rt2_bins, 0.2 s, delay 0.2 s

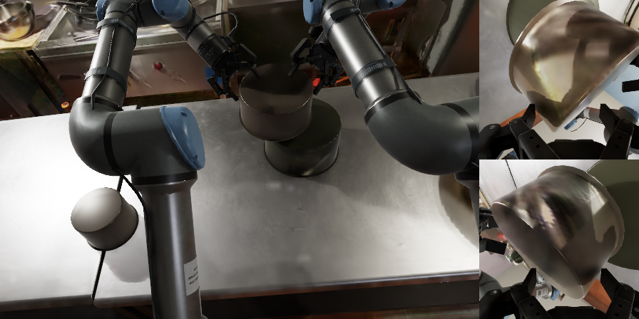R 680 -75 272, -51 58 -63, -5 -75 -65, 88. L 670 71 274, -47 -66 -58, 22 -73 65, 88. Camera -18 -7 827, 61 12 -78, 7 -99 -10

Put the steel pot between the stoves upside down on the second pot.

0 129 122 127 128 128 128 0 129 122 128 128 128 128 0
